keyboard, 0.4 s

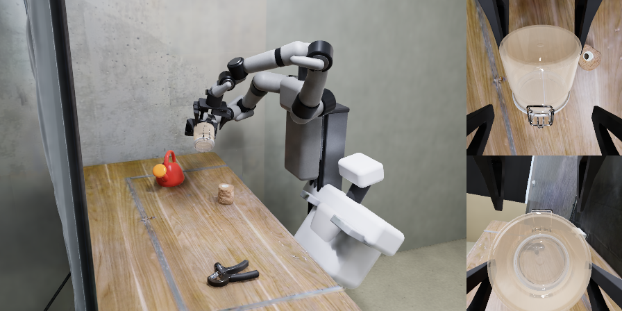R -116 551 1767, 19 -6 -98, -97 -19 -18, 79. L -93 503 1709, -23 95 22, 97 19 17, 88. Camera 845, 0 34 94, 100 0 0

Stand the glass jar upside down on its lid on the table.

R> x40 L> a4 f9 w2 k1 z2
